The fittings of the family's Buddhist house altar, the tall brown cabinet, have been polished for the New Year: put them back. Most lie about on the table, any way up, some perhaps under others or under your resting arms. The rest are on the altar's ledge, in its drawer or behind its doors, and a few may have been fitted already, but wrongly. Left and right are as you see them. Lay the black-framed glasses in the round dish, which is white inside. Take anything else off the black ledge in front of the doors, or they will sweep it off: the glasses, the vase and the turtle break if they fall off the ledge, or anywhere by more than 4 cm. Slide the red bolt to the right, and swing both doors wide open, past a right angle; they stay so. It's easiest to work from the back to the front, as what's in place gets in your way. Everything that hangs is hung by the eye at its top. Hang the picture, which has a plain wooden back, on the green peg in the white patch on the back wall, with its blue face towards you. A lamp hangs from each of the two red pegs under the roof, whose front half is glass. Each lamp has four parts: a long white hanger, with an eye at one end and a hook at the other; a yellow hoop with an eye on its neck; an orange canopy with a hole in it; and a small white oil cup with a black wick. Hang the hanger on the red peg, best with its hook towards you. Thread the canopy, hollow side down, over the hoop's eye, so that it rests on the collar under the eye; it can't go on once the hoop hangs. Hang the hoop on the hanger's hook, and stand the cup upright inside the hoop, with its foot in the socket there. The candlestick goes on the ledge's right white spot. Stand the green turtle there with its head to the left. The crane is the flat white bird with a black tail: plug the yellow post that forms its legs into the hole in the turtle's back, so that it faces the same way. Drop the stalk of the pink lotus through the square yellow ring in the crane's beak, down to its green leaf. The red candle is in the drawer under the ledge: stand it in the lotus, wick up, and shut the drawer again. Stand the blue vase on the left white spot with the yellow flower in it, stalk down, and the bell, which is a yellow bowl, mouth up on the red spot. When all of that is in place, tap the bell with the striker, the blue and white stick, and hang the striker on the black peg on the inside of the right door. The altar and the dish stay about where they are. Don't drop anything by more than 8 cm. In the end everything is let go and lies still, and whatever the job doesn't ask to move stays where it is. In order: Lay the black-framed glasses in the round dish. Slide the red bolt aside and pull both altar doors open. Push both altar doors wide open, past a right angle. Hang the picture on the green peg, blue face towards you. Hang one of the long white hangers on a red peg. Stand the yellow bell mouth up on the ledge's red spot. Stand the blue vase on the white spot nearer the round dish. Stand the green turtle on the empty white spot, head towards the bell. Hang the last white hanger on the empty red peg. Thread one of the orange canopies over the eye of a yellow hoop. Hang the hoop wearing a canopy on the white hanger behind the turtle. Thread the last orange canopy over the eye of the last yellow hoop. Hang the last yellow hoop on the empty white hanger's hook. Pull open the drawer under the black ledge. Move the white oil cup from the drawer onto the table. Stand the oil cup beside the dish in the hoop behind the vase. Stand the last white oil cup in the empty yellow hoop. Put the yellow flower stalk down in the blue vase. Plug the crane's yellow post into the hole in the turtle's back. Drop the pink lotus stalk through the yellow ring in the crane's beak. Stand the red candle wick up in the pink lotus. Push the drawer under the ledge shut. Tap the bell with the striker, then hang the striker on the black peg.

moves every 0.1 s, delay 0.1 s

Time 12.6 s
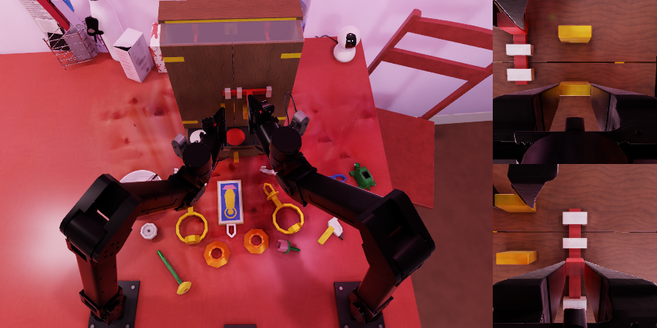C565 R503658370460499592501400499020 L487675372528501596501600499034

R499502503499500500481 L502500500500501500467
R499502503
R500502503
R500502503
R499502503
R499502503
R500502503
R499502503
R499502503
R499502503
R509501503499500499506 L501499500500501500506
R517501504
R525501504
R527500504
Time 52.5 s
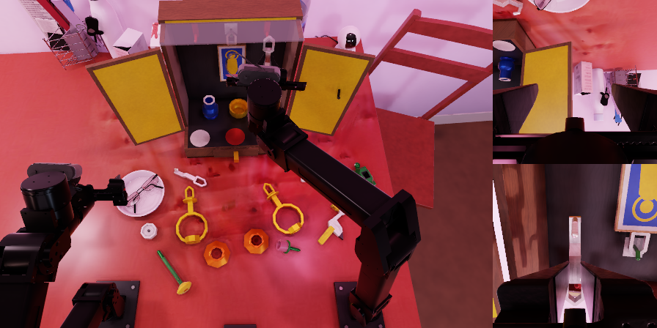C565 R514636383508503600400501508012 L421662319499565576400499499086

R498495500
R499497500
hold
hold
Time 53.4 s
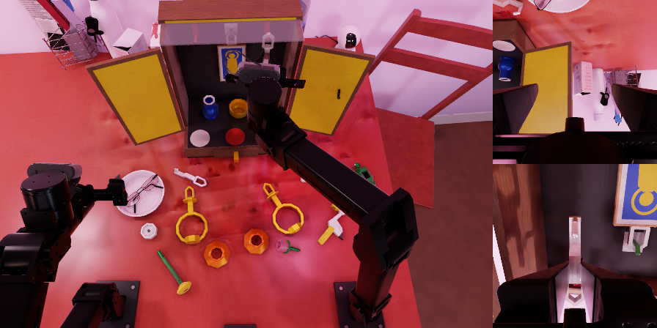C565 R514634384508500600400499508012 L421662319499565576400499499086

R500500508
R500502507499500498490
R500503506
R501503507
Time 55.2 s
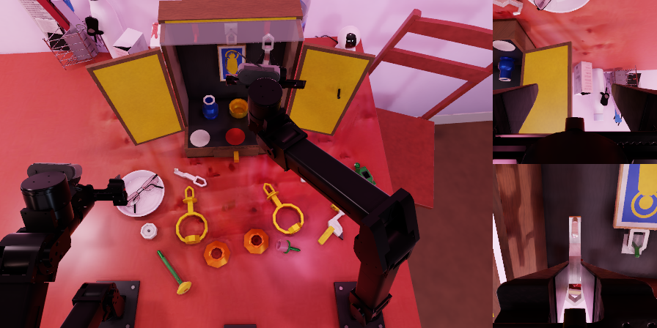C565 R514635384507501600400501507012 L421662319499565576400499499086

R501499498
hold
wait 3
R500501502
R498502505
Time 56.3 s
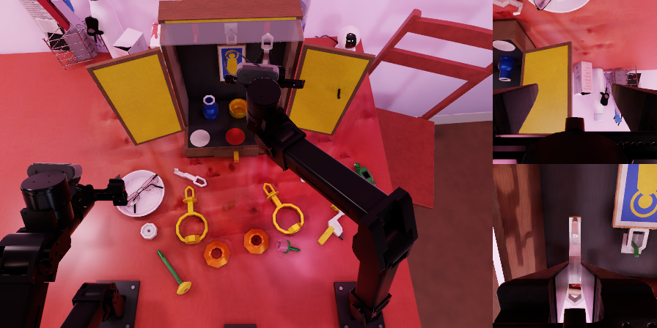C565 R513635385508500600400501508012 L421662319499565576400499499086

R500504508
R499504509
R498503508
R498504508
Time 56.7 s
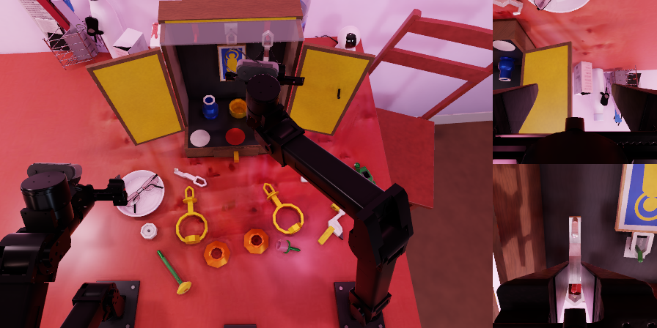C565 R514635387509500600400501509012 L421662319499565576400499499086

R499505508
R499505507
R499505506
R498506505
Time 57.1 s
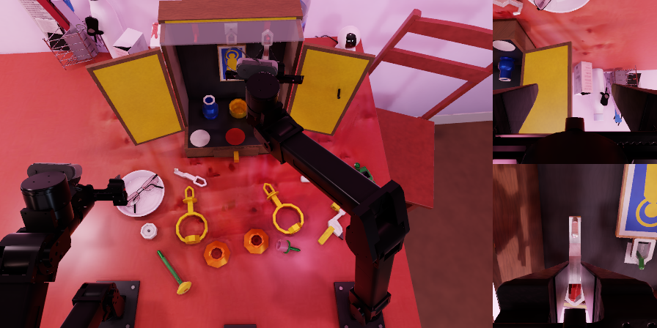C565 R514636389509500600400502509012 L421662319499565576400499499086

R499506505
R499507504
R499509503
R499509503
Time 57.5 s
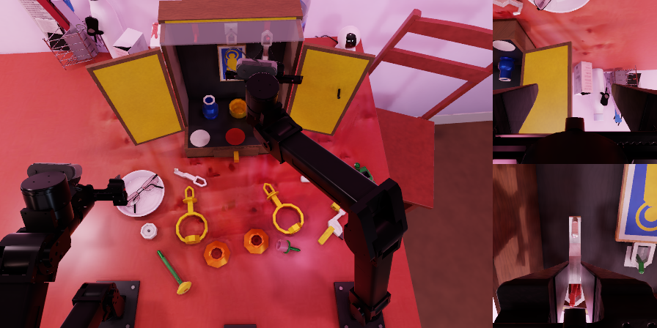C565 R514637390509500600400501509012 L421662319499565576400499499086

R498511503
R499511503
R499510502
R498509502
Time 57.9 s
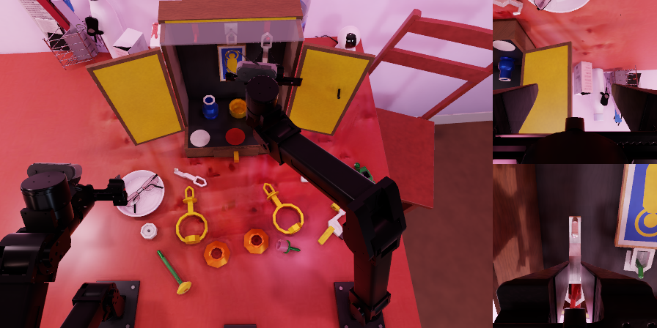C565 R514639390509499600400500509012 L421662319499565576400499499086

R498508502
R498509502
R498509502
R498508502
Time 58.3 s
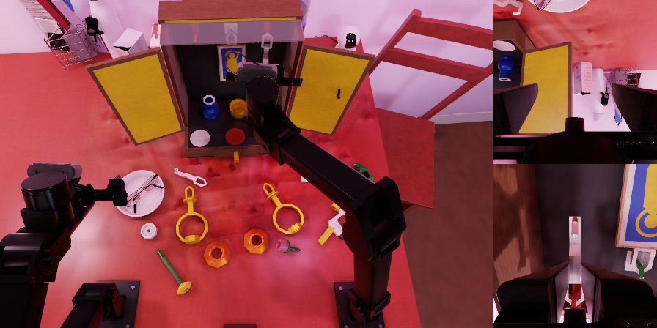C565 R514639390509499600400500509012 L421662319499565576400499499086

R498508502
R498509502
R498509502
R498508502
R498508502
R498509502
R498509502
R498508502
R498508502
R498509502
R498509502
R498508502
R498508502
R498509502
R498509502
R498509502
R498508502
R498508502
R498508502
R498508502
R498508502498499499518
R498508502498499499518
R498508502498499499514
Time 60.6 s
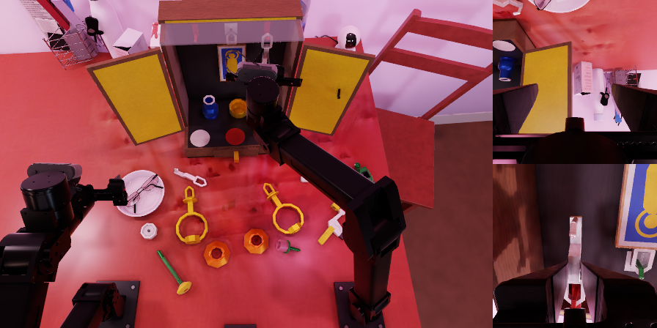C565 R514640390509499600400500509015 L421662319499565576400499499086

R499505501
R499504501
R500503501
R500503501
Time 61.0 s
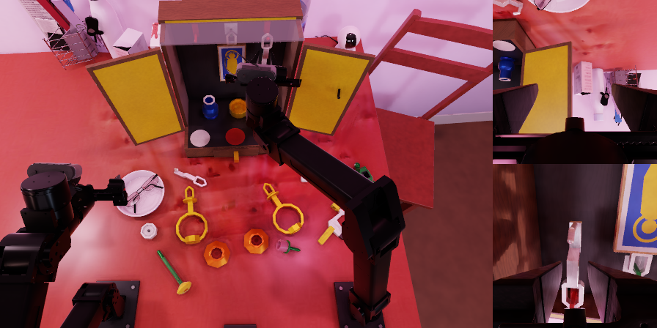C565 R513641390508500600400501508029 L421662319499565576400499499086

R499501488
R499499476501501500500
R497497469501501501540
R497495469502500502540
R493518484496498502535
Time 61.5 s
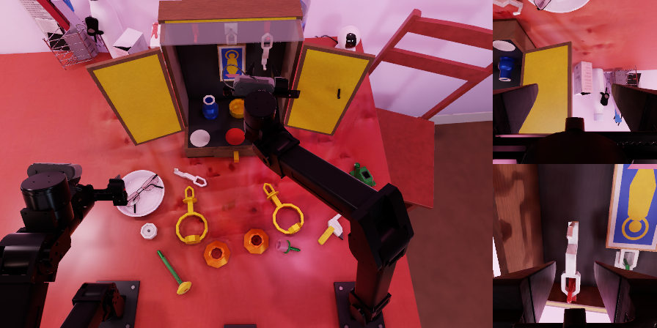C565 R512642383507501600400502507042 L421662319499565576400499499086

R487538498491496501516
R484553504488494500506
R482559504487493500500
R482557504487494501500
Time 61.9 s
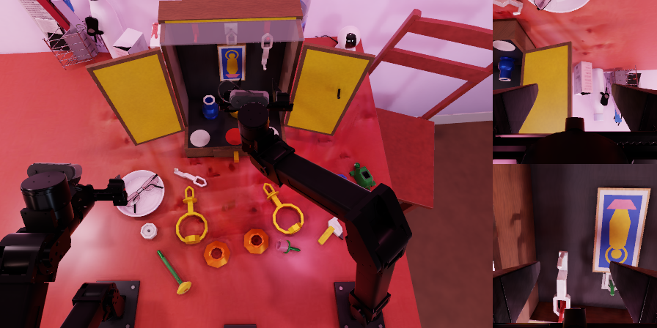C565 R508656380502511599400502502077 L421662319499565576400499499086

R482556503487495501500
R482555503488495501500
R482553503489496502500
R484542503491497502500
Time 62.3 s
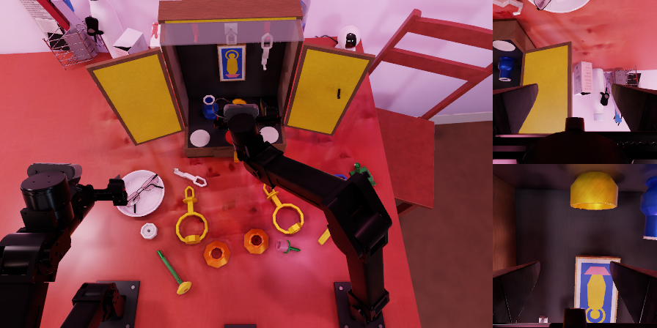C565 R502678381496528596400502495077 L421662319499565576400499499086

R487533503493498502500
R492515502497499502500
R496504501
R498498501
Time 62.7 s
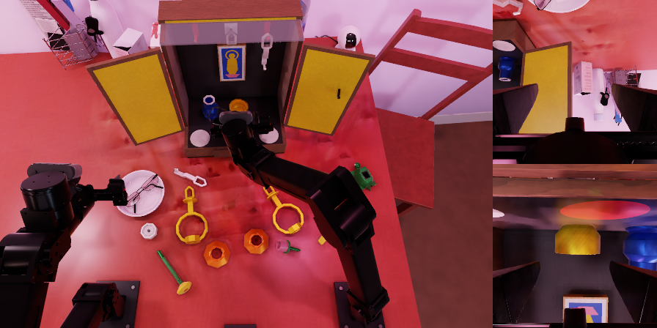C565 R498690381493535593400501493077 L421662319499565576400499499086

R498498501
R498498501
R499499501
hold
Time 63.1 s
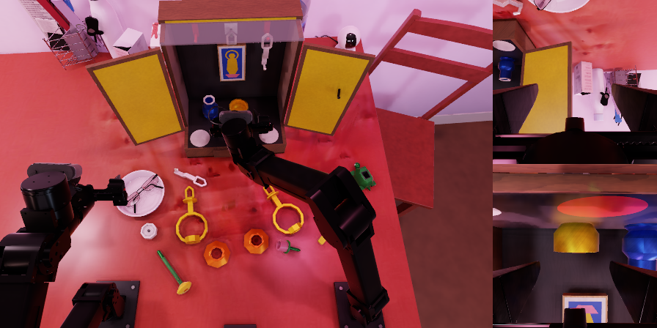C565 R498689381493535593400500493077 L421662319499565576400499499086

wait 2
R499506508
R498513515
R500515516
R501512514
